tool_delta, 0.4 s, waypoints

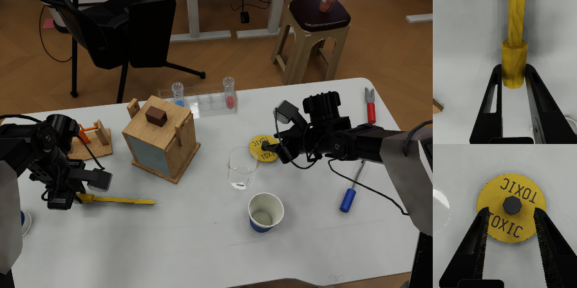R 147 626 417, -54 71 45, 64 0 77, 42. L -331 661 280, 2 100 0, -6 1 -100, 20. Camera 688, 0 84 55, 100 0 0

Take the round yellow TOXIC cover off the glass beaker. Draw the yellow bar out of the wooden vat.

R500500500500500500501 L499501507500499499480
